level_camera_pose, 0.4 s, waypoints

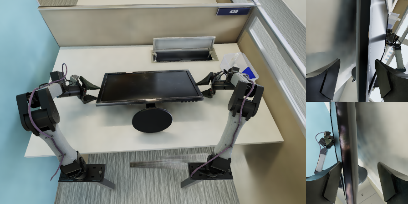R 293 799 589, -81 47 34, 36 87 -35, 69. L -306 782 538, 70 51 49, 37 -86 36, 69. Camera 870, 2 85 52, 100 -2 0
R573700397419547534536587465069 L424695385570551549537414536069

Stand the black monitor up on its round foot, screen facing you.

R568696398420548536538587469069 L431696386573549548534414537070
